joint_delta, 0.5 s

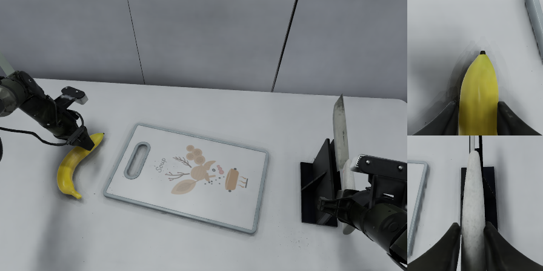R joints 31 67 -36 -37 34 60, 278 -222 181, 64 1 -77, -5 -100 -6, 18. L joints 17 132 -97 -24 64 57, 441 355 28, 5 -34 -94, -48 -83 28, 33. Camera 18 8 710, 57 6 -82, 10 -99 0

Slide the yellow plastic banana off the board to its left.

R503506498493502508482 L503502489503508495519
